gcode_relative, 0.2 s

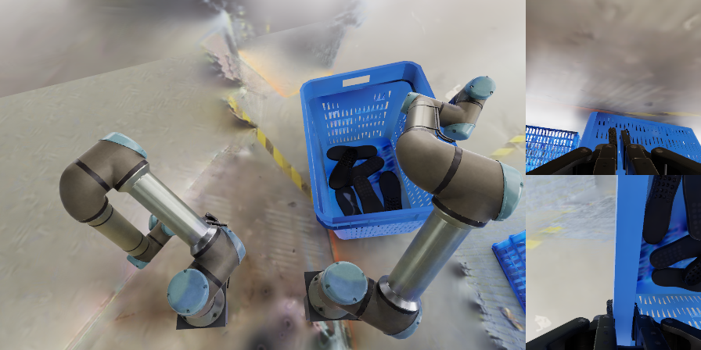R 604 -754 549, 33 -20 -92, 2 98 -21, 16. L 346 176 197, 10 -85 -51, 98 18 -11, 7. Camera -154 12 1458, 52 -2 -85, -5 -100 -1

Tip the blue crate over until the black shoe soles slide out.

T1 G91 G1 X0.5 Y23.2 Z14.1 A-2.4 B0.0 C0.0 S5.8
T2 G91 G1 X-2.4 Y-0.2 Z-5.9 A-0.5 B-0.7 C-0.5 S7.1
